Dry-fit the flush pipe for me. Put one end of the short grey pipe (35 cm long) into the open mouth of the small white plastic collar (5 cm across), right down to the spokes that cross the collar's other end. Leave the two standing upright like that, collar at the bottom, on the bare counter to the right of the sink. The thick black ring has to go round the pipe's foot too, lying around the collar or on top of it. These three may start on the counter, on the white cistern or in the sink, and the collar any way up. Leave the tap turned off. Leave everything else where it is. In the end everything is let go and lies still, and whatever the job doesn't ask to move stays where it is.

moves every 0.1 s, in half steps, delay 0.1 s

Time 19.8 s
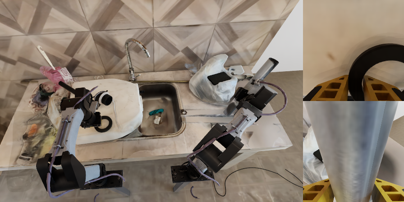C557 R615666373530548582588519457042 L422688339501598518599497512016

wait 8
L508480501502502498490
L517462505
L546444515507508497490
L571438523509510495490
L587454525507510495490
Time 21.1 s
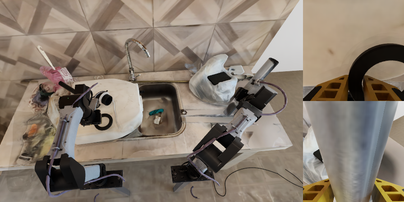C557 R615666373530548582588519457042 L428679340502598520600496506016

L587474523505504493490
L586486521503502494490
L559494513
L559498513501498496490
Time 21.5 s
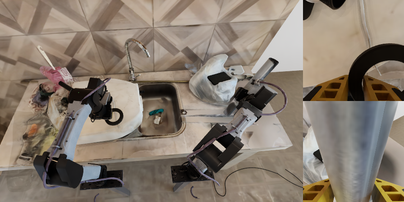C557 R615666373530548582588519457042 L441674344507597523600493499016

L566502516503500496490
L584504521505502497490
L562502520
L559504521505498497490
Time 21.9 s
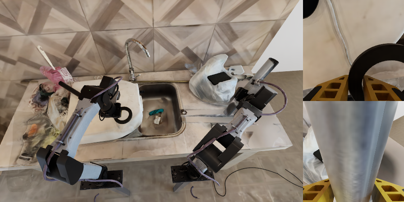C557 R615666373530548582588519457042 L453675346510597524599491494016

L567506524507500497490
L583508527507504497490
L562508518
L560510519505500497490
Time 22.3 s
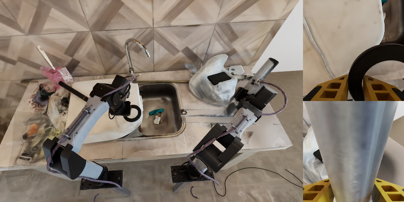C557 R615666373530548582588519457042 L464676349512596525599490490016

L569510523507502497490
L585514527507504497490
L562514518
L560516519504502499490
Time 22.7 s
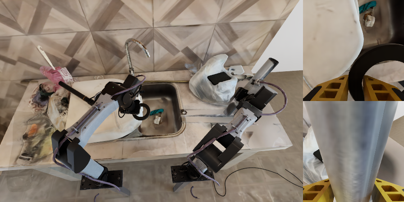C557 R615666373530548582588519457042 L475677353515595527598488486016

L567514522507502497490
L585518525509506495490
L562518516
L562518518504502499490
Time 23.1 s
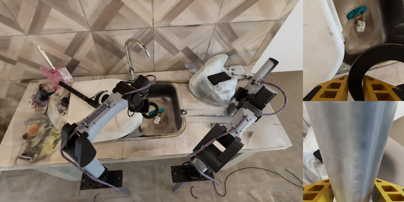C557 R615666373530548582588519457042 L485680356518594529597487481016

L569518523506502499490
L585522525507506497490
L562522516
L560522515504504499490
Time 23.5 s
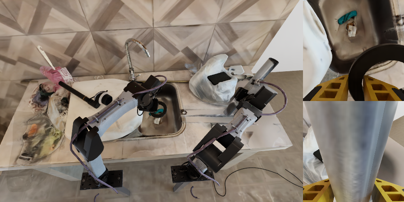C557 R615666373530548582588519457042 L496683360520593530596486477016

L570522521507504497490
L585528523509506495490
L565528514504504499490
L561530513504504499490
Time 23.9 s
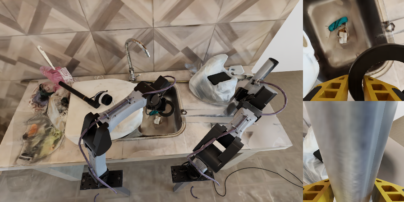C557 R615666373530548582588519457042 L507686363524592532595485473016

L568528520507504497490
L583532525507506497490
L563530514504506499490
L563534514504506499490
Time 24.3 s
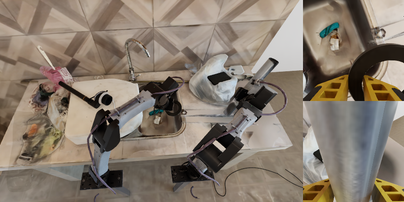C557 R615666373530548582588519457042 L517691367527591533594484468016

L566534518507506497490
L582540523507508495490
L561538511504508501490
L559542511504508501490
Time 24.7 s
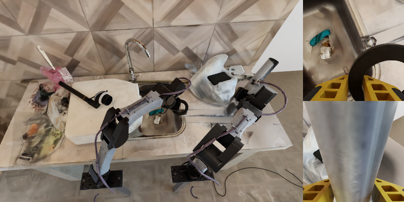C557 R615666373530548582588519457042 L527696371530589534592483465016

L566542516507510497490
L578550522509512497490
L557546509504510501490
L555552508504510501490
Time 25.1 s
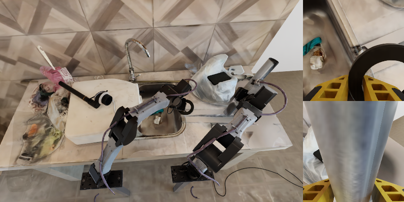C557 R615666373530548582588519457042 L536702375533588535590482461016

L560552515506510499490
L572560521507512497490
L553554508504512499490
L546556503504510501490
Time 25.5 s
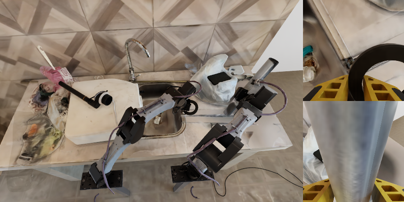C557 R615666373530548582588519457042 L544709379535586536589482457016

L544548505504510499490
L545546507505510497490
L538550502502508500490
L533544497500508500490
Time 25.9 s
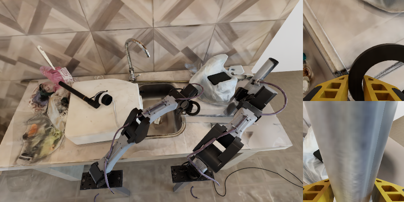C557 R615666373530548582588519457042 L548715382537585537587482455016

L531538495500508500490
L528532492500506500490
L526530492
L522532489
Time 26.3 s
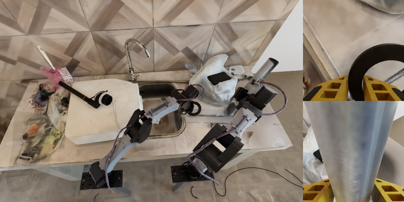C557 R615666373530548582588519457042 L551718384538584538587482454016

L520534487498506502490
L520536487498506502490
L518534487498506502490
L515528484498504502490
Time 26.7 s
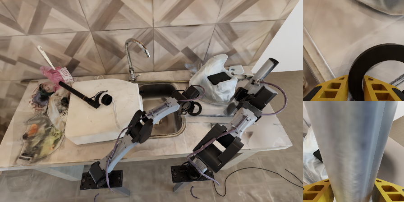C557 R615666373530548582588519457042 L552720385538584538586482453016

L515522484
L515520484
L515520484
L513522482496504501490
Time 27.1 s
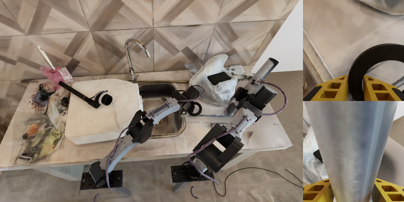C557 R615666373530548582588519457042 L552721385538584538586482453016

L510518485
L507510491
L503504496
L500504498
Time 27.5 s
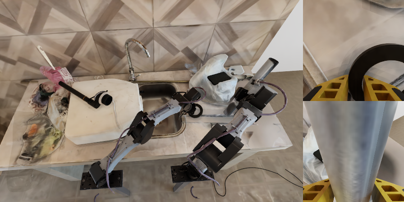C557 R615666373530548582588519457042 L554723383539584537586482452016

L498504498
L498504500
L498504500
L498504500
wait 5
L498504500500500500527
L498502500500500502527
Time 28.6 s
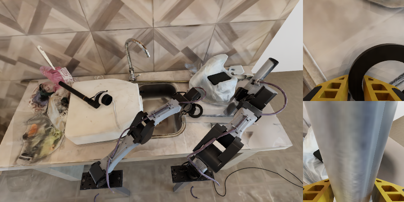C557 R615666373530548582588519457042 L554723383539585537586482452022

L498504500500500502520
hold
L502492502
L502488502
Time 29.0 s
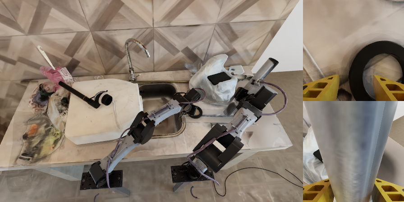C557 R615666373530548582588519457042 L553725382538586535586482452041

L502488502
L502488502
L493478493
L484466485500500500500
L473450478499506506500
L470432481503512505500
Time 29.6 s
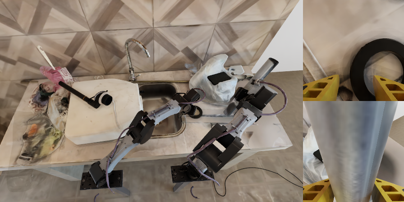C557 R615666373530548582588519457042 L551724380536587534586484451041

L462430486506524511507
L451434491508532515507
L444454494509540522508
L433474500506542525505
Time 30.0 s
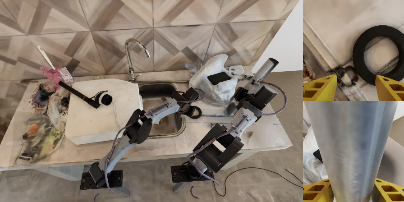C557 R615666373530548582588519457042 L546719377534589531580491441050

L426486507506544529507
L428488509508546529506
L432486510508548528508
L434484508508548528505
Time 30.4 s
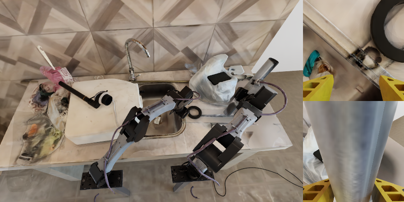C557 R615666373530548582588519457042 L536722378524594524566502425060

L434484510510548528507
L431488512510548528505
L429490514510546530507
L427492515510546530505
